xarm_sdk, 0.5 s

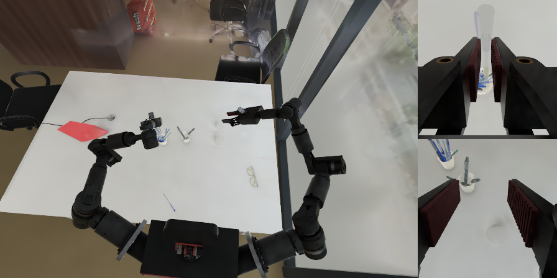R 609 -88 362, 31 68 -67, 91 -43 -1, 47. L 594 320 280, 59 17 -79, 35 -93 7, 10. Camera -91 -42 1367, 48 3 -88, 10 -99 2
right.set_servo_cartesian([609.3, -88.4, 362.0, -179.0, -48.0, 64.1])
right.set_gripper_position(469)
left.set_servo_cartesian([593.9, 320.0, 279.5, 175.1, -37.8, 23.7])
left.set_gripper_position(96)

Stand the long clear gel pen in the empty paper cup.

right.set_servo_cartesian([611.3, -89.5, 363.7, -178.9, -47.8, 64.0])
right.set_gripper_position(488)
left.set_servo_cartesian([593.0, 320.0, 247.7, 175.2, -37.7, 23.7])
left.set_gripper_position(42)
